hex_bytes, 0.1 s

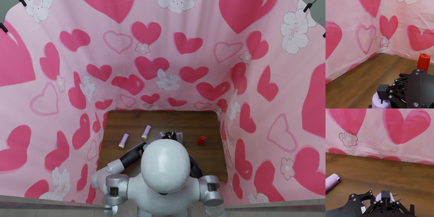R 95 1233 514, -19 32 93, 98 1 19, 0. L 88 1283 513, 79 26 55, 57 0 -82, 37. Camera 1364, 0 86 51, 100 0 0

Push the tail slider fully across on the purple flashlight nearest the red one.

802809802800800800FFF8008008008008008009EB
